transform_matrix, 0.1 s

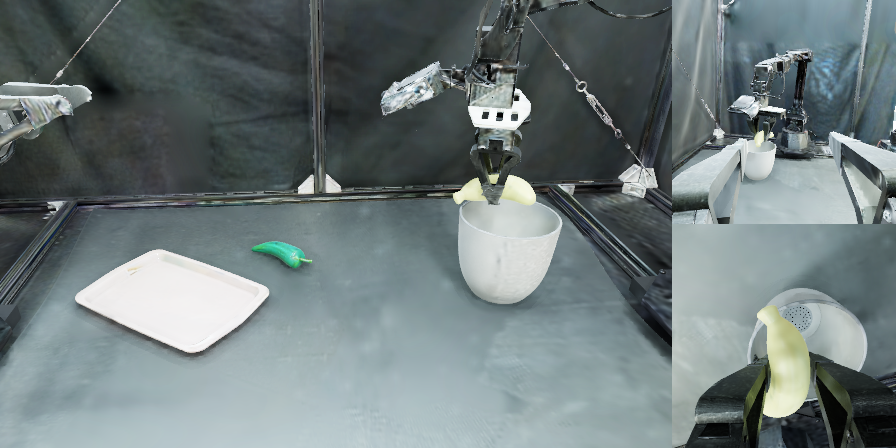R 119 -194 151, 0 0 -100, 93 -38 0, 26. L 28 244 296, 9 -95 30, -99 -6 12, 68. Camera -480 44 431, 88 -7 -47, -8 -100 0
right matrix: 0.379 0.926 0.000 0.119 0.926 -0.379 0.003 -0.194 0.003 -0.001 -1.000 0.151; gripper: 0.026
left matrix: 0.093 -0.991 0.093 0.028 0.310 -0.060 -0.949 0.244 0.946 0.117 0.302 0.296; gripper: 0.068

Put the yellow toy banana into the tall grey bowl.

right matrix: 0.463 0.886 0.001 0.134 0.886 -0.463 0.003 -0.218 0.003 0.000 -1.000 0.152; gripper: 0.000
left matrix: 0.093 -0.991 0.093 0.028 0.310 -0.060 -0.949 0.244 0.946 0.117 0.302 0.297
